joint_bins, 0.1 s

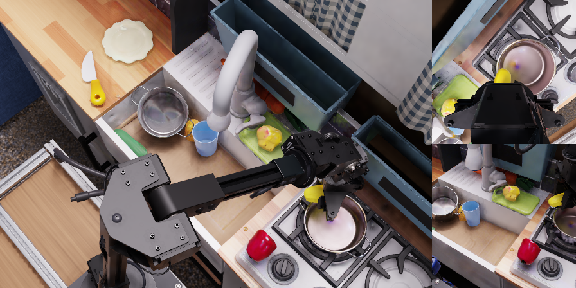R joints -17 11 15 1 59 29, 318 -95 88, 6 -3 -100, -72 -69 -3, 28. Camera 26 -168 844, 28 29 -92, 73 -69 0

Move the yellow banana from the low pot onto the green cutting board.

138 128 133 128 117 133 116
